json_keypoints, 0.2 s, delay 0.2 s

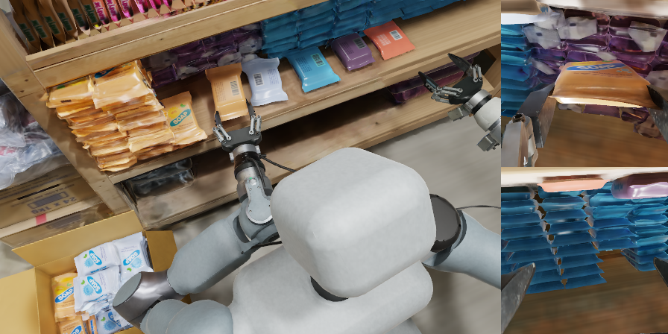R 320 -546 655, 99 10 -1, -10 99 1, 101. L 465 -60 638, 96 -27 -1, 27 96 -10, 68. Camera -57 180 1458, 39 -22 -90, -49 -87 0
{"right": {"points": [201.0, -557.9, 655.9, 326.5, -605.8, 654.7, 314.3, -485.8, 655.7]}, "left": {"points": [349.6, -27.9, 639.1, 476.9, -18.3, 633.3, 453.4, -102.3, 642.1]}}

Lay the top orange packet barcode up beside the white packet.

{"right": {"points": [201.0, -558.0, 655.9, 326.6, -606.2, 654.8, 314.2, -485.4, 655.6]}, "left": {"points": [385.4, -48.0, 619.4, 506.2, -36.8, 604.8, 501.6, -82.7, 604.5]}}
